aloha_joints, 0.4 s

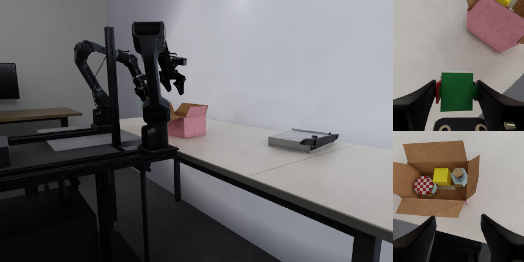R joints 57 61 -53 -17 59 50, 185 -129 232, 45 23 -86, 21 -97 -15, 72. L joints 4 65 -43 -14 54 57, 239 267 174, 33 -16 -93, -72 -68 -14, 63. Camera -471 -1174 271, 58 79 -18, 80 -60 -1
[0.064, 1.138, -0.755, -0.236, 0.944, 0.996, 0.63, 0.998, 1.072, -0.922, -0.289, 1.035, 0.881, 0.72]

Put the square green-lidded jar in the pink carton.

[-0.350, 0.956, -0.804, -0.058, 0.952, 0.350, 0.56, 0.998, 1.072, -0.922, -0.289, 1.035, 0.881, 0.72]
